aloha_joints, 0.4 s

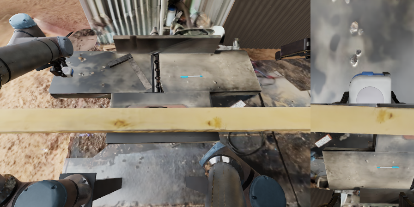R joints 45 -126 109 -94 -70 -42, 377 -405 428, 48 2 -88, -2 100 1, 87. L joints 92 -63 97 -123 -91 -90, 612 509 64, 0 0 -100, -100 -5 0, 61. Camera 69 6 752, 44 -2 -90, -2 -100 1
[1.612, -1.096, 1.685, -2.151, -1.584, -1.567, 0.69, 0.784, -2.199, 1.908, -1.632, -1.214, -0.726, 1.00]

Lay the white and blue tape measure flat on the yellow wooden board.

[1.613, -1.178, 1.713, -2.097, -1.584, -1.562, 0.23, 0.784, -2.199, 1.908, -1.632, -1.214, -0.726, 1.00]
